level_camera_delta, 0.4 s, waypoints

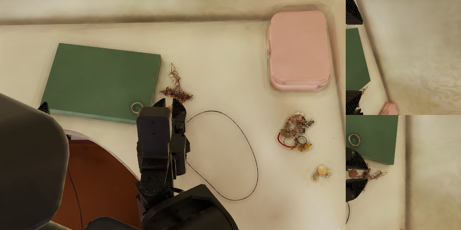R -80 808 340, 3 50 86, 100 0 -4, 15. L -308 680 330, 49 30 82, 86 -2 -51, 105. Camera 870, -8 93 37, 100 9 0

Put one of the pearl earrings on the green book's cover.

R390496576501463500485
